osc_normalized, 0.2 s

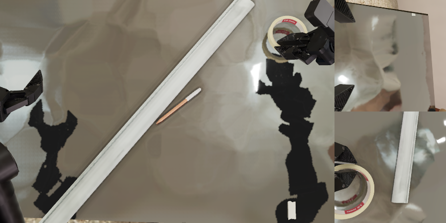R 580 -287 46, 29 50 -81, 87 -50 0, 12. L 485 336 158, 79 -21 -58, -26 -96 0, 103. Camera 161 4 1039, 24 0 -97, 1 -100 0

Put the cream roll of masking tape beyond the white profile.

[0.005, -0.005, -0.093, -0.001, 0.004, -0.001, 1.00, 0.000, 0.000, 0.000, 0.000, 0.000, 0.000, -1.00]
